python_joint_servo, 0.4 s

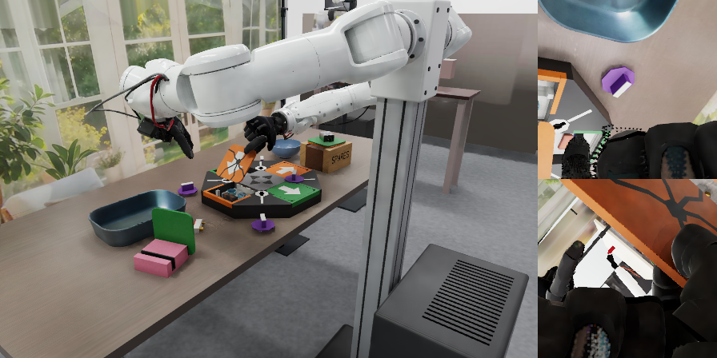R joints -44 -56 14 -78 -88 -19 -44, 419 66 160, 6 54 -84, -8 -84 -54, 4, tips 2 -148 187, 8 -144 177, 0 -131 118, 8 -123 102, 20 -127 101. L joints 24 -24 -16 -84 45 -43 -9, 485 288 200, -23 3 -97, 77 -61 -20, 85, tips -72 107 188, -55 217 189, -19 132 96, -3 134 89, 8 132 78. Camera -325 938 550, 56 -73 -38, -79 -61 0
right.servo_j([-0.766, -0.981, 0.251, -1.366, -1.543, -0.329, -0.767])
right.gripper.move(0.004)
right.move_thumb(0.002, -0.148, 0.187)
right.move_index(0.008, -0.144, 0.177)
right.move_middle(0.000, -0.131, 0.118)
right.move_ring(0.008, -0.123, 0.102)
right.move_little(0.020, -0.127, 0.101)
left.servo_j([0.425, -0.419, -0.272, -1.470, 0.792, -0.756, -0.150])
left.gripper.move(0.085)
left.move_thumb(-0.072, 0.107, 0.188)
left.move_index(-0.055, 0.217, 0.189)
left.move_middle(-0.019, 0.132, 0.096)
left.move_ring(-0.003, 0.134, 0.089)
left.move_little(0.008, 0.132, 0.078)

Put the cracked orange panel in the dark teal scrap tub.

right.servo_j([-0.765, -0.981, 0.253, -1.366, -1.542, -0.327, -0.771])
right.gripper.move(0.000)
right.move_thumb(0.002, -0.147, 0.188)
right.move_index(0.007, -0.145, 0.178)
left.servo_j([0.422, -0.418, -0.271, -1.470, 0.788, -0.758, -0.150])
left.gripper.move(0.086)
